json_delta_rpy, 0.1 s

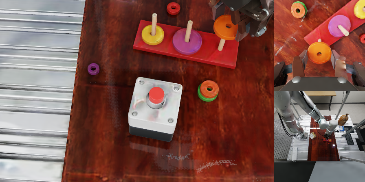R 473 -99 85, -11 -10 -99, 67 -74 0, 45. Camera 597 267 552, 3 -45 -89, -100 -7 0

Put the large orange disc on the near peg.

{"arm": {"position": {"x": -0.2, "y": 0.1, "z": -0.4}, "grip": 0.05}}
